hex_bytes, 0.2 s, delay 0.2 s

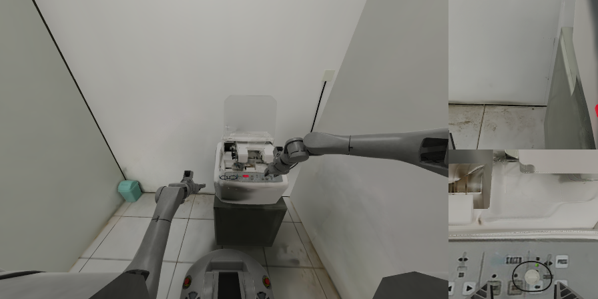R 288 537 605, 2 85 52, 100 0 -3, 49. L -190 647 623, 2 66 75, 100 -2 -1, 119. Base. Camera 1452, 0 51 86, 100 -1 0

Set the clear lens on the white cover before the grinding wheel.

7FF82F82B7FE7E680394780080080080080080002F800800800
